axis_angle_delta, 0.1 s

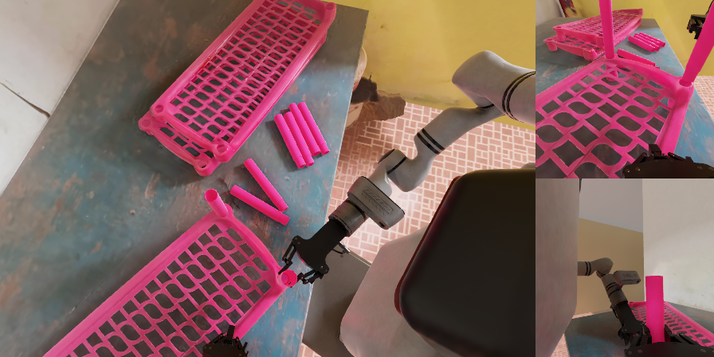R 181 61 170, 22 98 1, 98 -22 0, 23. L 214 221 54, 29 -66 -70, -92 -40 0, 0. Camera 207 91 743, 19 -27 -94, -82 -57 0

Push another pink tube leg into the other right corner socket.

right position: 0.0 -0.1 -0.5; rotation: -0.79 0.28 -0.54 0.2; gripper: 0.0
left position: -0.1 0.2 -0.3; rotation: 0.69 0.70 0.20 0.8
